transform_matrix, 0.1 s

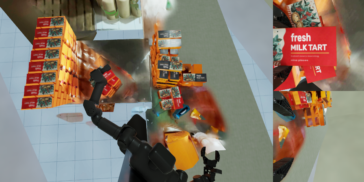R 374 -434 352, 89 38 -24, 38 -92 -4, 105. L 216 753 327, 1 1 -100, -21 -98 -1, 87. Camera 182 285 1615, 12 10 -99, 64 -77 0
right matrix: 0.239 0.379 0.894 0.374 0.056 -0.925 0.377 -0.434 0.969 -0.040 -0.242 0.352; gripper: 0.105
left matrix: 0.978 -0.207 0.009 0.216 -0.207 -0.978 0.005 0.753 0.008 -0.007 -1.000 0.327; gripper: 0.087

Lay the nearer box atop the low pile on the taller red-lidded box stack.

left matrix: 0.978 -0.211 0.007 0.216 -0.211 -0.978 0.006 0.753 0.006 -0.007 -1.000 0.327; gripper: 0.075
